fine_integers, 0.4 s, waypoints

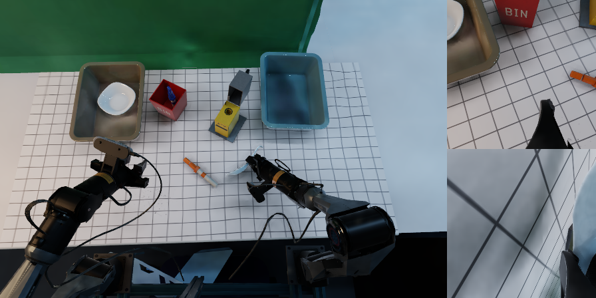R 318 -138 40, 61 54 -58, 37 45 81, 11. L 274 189 206, 59 -24 -77, -37 -93 0, 42. Camera 73 -32 878, 33 -2 -94, -3 -100 1
31806,-13827,4028,9060,22979,11338,1119,27415,18932,20582,27854,-5342,10101,4155

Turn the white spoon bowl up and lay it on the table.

31746,-14125,3140,9261,22943,11325,0,27408,18932,20567,27864,-5340,10074,4200
